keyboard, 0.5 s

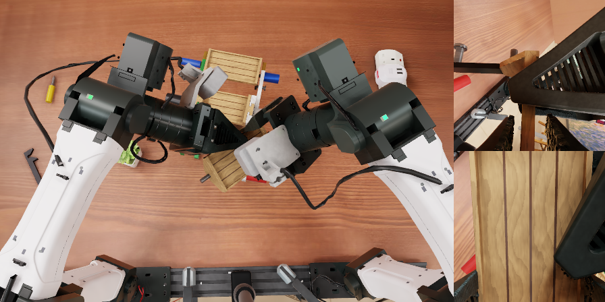R 41 587 193, -63 77 5, -48 -45 75, 62. L 7 567 190, 86 50 -11, 47 -85 -23, 21. Camera 880, -1 95 30, 100 1 0

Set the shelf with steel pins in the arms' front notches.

R> x41 L> a28 r16 w3 k1
